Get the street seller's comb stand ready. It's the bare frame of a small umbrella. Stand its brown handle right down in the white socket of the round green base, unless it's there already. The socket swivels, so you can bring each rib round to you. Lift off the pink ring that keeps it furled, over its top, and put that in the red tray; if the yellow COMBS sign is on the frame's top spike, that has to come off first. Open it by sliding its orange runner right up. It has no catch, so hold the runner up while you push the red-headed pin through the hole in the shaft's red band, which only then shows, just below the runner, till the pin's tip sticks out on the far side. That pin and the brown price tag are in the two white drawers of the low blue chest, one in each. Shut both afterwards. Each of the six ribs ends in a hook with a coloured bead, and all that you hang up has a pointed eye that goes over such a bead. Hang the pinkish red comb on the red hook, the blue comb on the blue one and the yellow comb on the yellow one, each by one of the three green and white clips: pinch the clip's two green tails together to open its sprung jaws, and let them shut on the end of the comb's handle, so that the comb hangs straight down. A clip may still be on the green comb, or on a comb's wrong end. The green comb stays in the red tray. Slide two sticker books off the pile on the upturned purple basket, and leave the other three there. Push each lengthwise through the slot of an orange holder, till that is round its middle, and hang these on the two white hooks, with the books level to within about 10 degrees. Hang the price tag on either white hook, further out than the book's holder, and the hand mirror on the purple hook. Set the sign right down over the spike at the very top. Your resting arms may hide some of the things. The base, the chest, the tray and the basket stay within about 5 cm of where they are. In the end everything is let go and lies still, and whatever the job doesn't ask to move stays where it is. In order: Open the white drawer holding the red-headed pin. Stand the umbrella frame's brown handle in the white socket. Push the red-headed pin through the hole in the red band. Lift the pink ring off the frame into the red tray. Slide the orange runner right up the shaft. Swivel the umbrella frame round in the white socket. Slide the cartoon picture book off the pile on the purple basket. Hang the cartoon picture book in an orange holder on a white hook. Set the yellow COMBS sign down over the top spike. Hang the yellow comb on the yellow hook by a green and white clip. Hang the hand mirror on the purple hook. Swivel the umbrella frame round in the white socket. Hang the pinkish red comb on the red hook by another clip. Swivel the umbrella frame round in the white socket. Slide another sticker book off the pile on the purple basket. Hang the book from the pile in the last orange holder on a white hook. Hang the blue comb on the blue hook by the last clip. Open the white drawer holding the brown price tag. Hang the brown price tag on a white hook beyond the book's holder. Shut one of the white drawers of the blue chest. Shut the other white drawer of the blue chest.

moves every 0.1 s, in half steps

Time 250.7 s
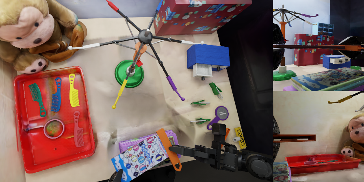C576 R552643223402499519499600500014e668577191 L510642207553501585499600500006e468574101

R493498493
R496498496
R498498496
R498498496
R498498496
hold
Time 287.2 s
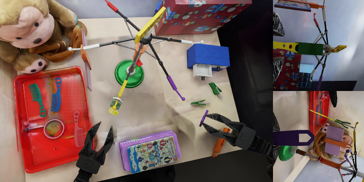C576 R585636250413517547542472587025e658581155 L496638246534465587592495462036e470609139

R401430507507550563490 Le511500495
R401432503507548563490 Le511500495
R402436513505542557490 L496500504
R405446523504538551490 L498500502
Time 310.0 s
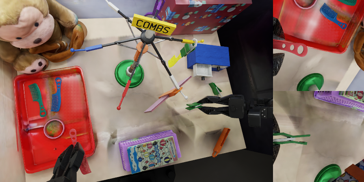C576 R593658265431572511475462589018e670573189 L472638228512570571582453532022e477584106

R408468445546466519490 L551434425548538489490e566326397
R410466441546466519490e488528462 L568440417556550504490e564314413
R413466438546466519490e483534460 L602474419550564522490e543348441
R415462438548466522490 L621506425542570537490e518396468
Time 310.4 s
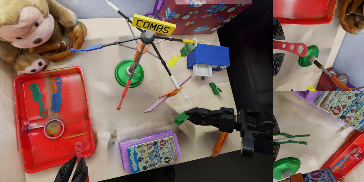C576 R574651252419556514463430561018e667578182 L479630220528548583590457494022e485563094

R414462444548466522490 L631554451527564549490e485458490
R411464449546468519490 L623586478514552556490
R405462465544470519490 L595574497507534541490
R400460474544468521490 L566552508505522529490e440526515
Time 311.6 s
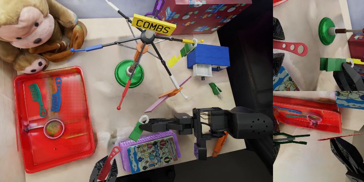C576 R523634244403522494481405474018e642603195 L501646216537553576591496458022e471562095

hold
hold
hold
hold
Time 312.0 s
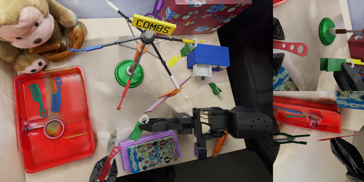C576 R523634244403522494481405474018e642603195 L500646216537553576591496459022e471562095

hold
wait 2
R487502494502500500490
R473502489
R450502476506500499490
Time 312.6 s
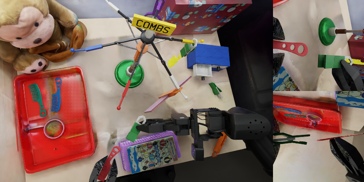C576 R520634243403522495480406473018e640605195 L500646216537553576591496459022e471562095

R437504469508502499490
R450508458
R471514456
R482516464
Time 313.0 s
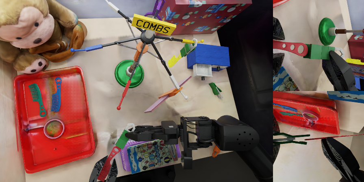C576 R511637237403523496479407470018e636607191 L500646216537553576591496459022e471562095

R482512466
R488502479500500500522
R493494487500498500522
R496492496500500500519
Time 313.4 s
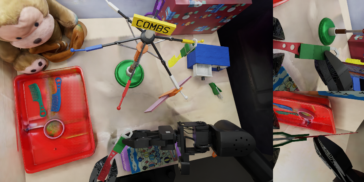C576 R509637233403523495479407470035e636608188 L500646216537553576591496459022e471562095

R498498500500500500508
hold
hold
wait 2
R522494501
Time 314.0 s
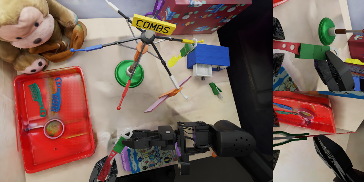C576 R510637233403523495480407471039e636608188 L500646216537553576591496459022e471562095

R544490501
R567482512483508504484 L498496514515498494490
R576472519467514510484 L497490528528496487490
R575474531450522514488 L489490543545492477490
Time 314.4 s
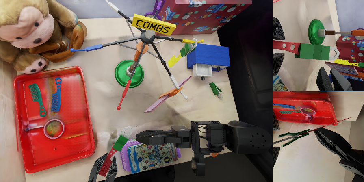C576 R522630235401516498485402488027e644603185 L500642221539538584591496460022e472568098

R568476536439526519495 L485480559560490471490
R562476535431528520500 L482488564562488469490e515638576
R560476537429530520500 L486486569564488469490e516648605
R560474537429530520500 L496486572560492473490
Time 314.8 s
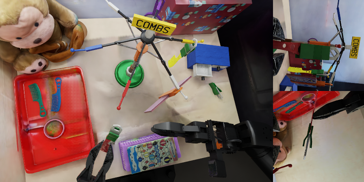C576 R534623244401502515503407537024e650599179 L497637233535488593593493464022e476592112

R559476531429528522500 L501486577555492474490
R557474529429528522500 L508488567534494484490
R555472529429528522500 L519494561513498493490e496540566
R555468527431526522500 L511494529e476512529
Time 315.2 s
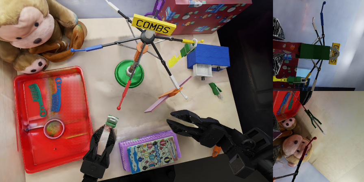C576 R546616252407498536529440574024e656591170 L498634244528466590594491467022e480607130

R554468524431526522500 L509496509
R553468526431526522500 L504502500
R552466524431526524500
R542470519446522518500 Le479500508
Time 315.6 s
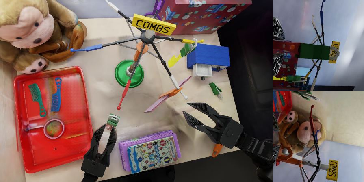C576 R557610259415505553552487584024e663580163 L498634245528465589594491466022e478608132

R529476511460514512500 Le475500509
R516488504479506506500e506480487 L504500500
R504496498e497498488
hold
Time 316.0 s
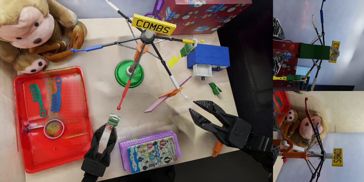C576 R559608260418509556556500583024e665575161 L499634245529465589593491466022e476608132

hold
hold
hold
hold
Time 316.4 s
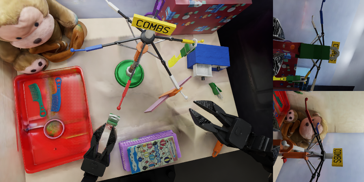C576 R559608260418509556556500583024e665575161 L498634245529465589594491466022e475608133

hold
hold
L505502511
L508502521
L511502529500500500490
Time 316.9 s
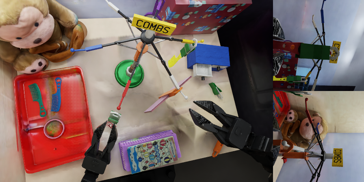C576 R559608260418509556556500583024e665575161 L499634248530465589594491466022e476609134

L511502529
L510502531e491510527
L510502531e489510529
L515508528
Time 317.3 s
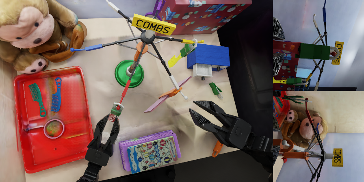C576 R559608260418509556556500583024e665575161 L501635254529465589594491466022e475610139

L513516528
L508512517500500500516
L501504506500500500516
L500500500500500500514
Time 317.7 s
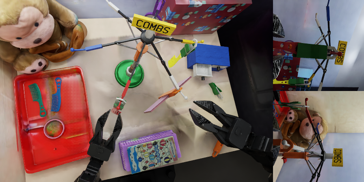C576 R559608260417509556556500583024e665575161 L502637256530465589594492466033e476612142

L500500500500500500506
hold
hold
hold
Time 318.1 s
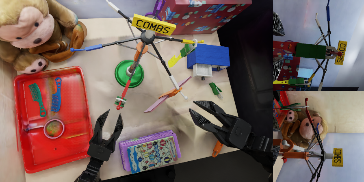C576 R559608260417509556556500583024e665575161 L502637256530465589594492466036e476612142

hold
hold
hold
hold
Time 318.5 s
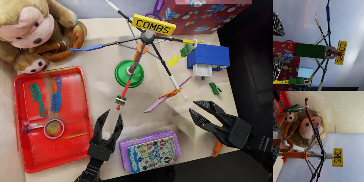C576 R559608260417509556556500583024e665575161 L503637256530465589594492466036e476612142

hold
hold
hold
hold
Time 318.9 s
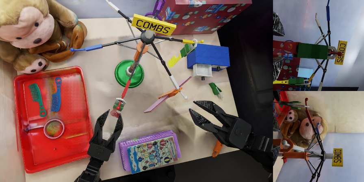C576 R559608260417509556556500583024e665575161 L503637256530465589594492466036e476612142

hold
hold
hold
hold
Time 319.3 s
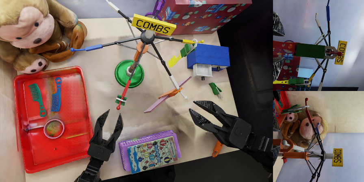C576 R559608260417509556556500583024e665575161 L502637256530465589594492466036e476612142

hold
hold
hold
hold
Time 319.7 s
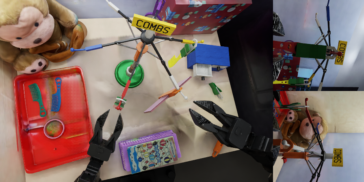C576 R559608260417509556556500583024e665575161 L502637256530465589594492466036e476612142

hold
hold
hold
hold
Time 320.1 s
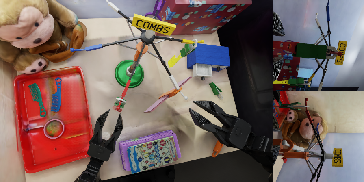C576 R559608260417509556556500583024e665575161 L502637256530465589594492466036e476612142

hold
hold
hold
hold
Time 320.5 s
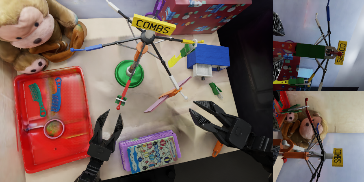C576 R559608260417509556556500583024e665575161 L502637256530465589594492466036e476612142

hold
hold
hold
hold
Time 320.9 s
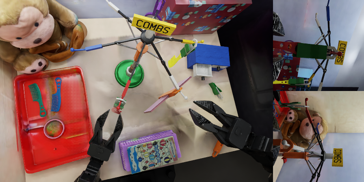C576 R559608260417509556556500583024e665576161 L502637256530465589594492466036e476612142

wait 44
R491500511 L493500477
R481500522 L483500456
R471496539 L488508430498494518477
R464496548 L499512417498486538477
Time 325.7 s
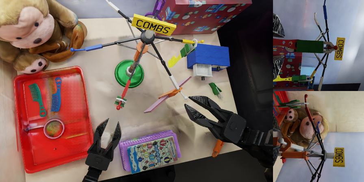C576 R555609265418510556556501583024e664579166 L502637247531468590595500468026e477609135

R496494552504492502500 L505518420498478556483
R528494552504484502500 L510520429500474566494e568460417
R553502565502482498500 L501522438510484572500e544472449
R554498573502480498500 L499524437517498576500
